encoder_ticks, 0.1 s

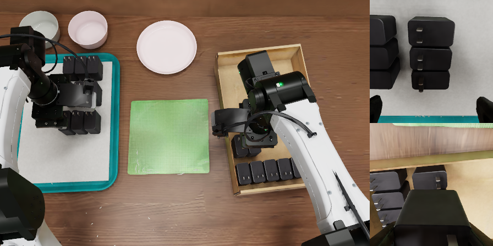R joints 17 106 95 -79 0 -75, 337 -156 170, 0 -2 -100, 100 3 0, 56. L joints 8 119 107 -79 -1 96, 397 303 142, -1 1 -100, -100 -5 1, 82. Camera 149 2 877, 28 0 -96, 1 -100 1
2242,3259,3133,1144,2050,1194,56,2137,3404,3262,1152,2042,3136,82

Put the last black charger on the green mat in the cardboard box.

2130,3229,3088,1173,2044,1019,41,2137,3404,3262,1152,2042,3136,83
